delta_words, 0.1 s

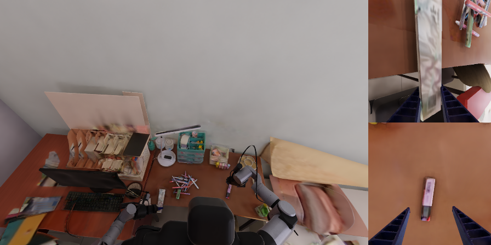R 386 1203 466, 2 98 22, 97 4 -25, 69. L -168 1298 327, 67 66 33, 71 -70 -4, 30. Camera 1300, 0 73 68, 100 -1 0

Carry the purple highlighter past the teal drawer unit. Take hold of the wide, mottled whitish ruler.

R right 5 up 27 away 3 tipaway 8 ccw 6 tipright 1 open 1 L left 6 up 7 away 1 tipaway 0 close 22
